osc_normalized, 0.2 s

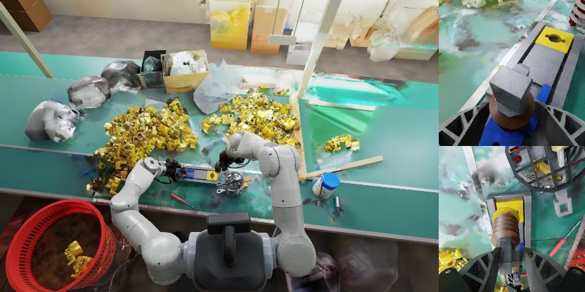R 497 12 185, 9 41 -91, -97 25 2, 25. L 529 216 57, 25 -66 -71, -94 -35 0, 49. Camera -119 31 1310, 54 -2 -84, -5 -100 -1

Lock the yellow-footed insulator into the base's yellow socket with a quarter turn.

[-0.007, 0.137, -0.145, -0.017, -0.001, 0.097, 1.00, 0.000, 0.000, 0.000, 0.000, 0.000, 0.000, -0.19]
